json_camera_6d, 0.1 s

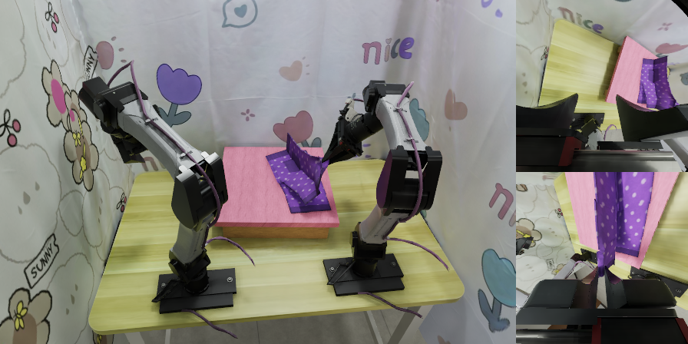R 192 -36 951, -63 43 65, 76 50 40, 12. L -268 -55 895, 8 10 99, 90 -43 -3, 80. Camera 841, 0 -76 -65
{"right": {"position": [0.192, -0.036, 0.951], "rotation": [0.156, -0.752, 0.641, 0.764, 0.503, 0.404], "gripper": 0.012}, "left": {"position": [-0.268, -0.055, 0.895], "rotation": [-0.419, -0.900, 0.122, 0.904, -0.425, -0.032], "gripper": 0.080}}

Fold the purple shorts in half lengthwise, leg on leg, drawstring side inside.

{"right": {"position": [0.198, -0.021, 0.968], "rotation": [0.135, -0.759, 0.637, 0.711, 0.521, 0.472], "gripper": 0.000}, "left": {"position": [-0.269, -0.055, 0.895], "rotation": [-0.417, -0.901, 0.123, 0.905, -0.423, -0.032], "gripper": 0.080}}
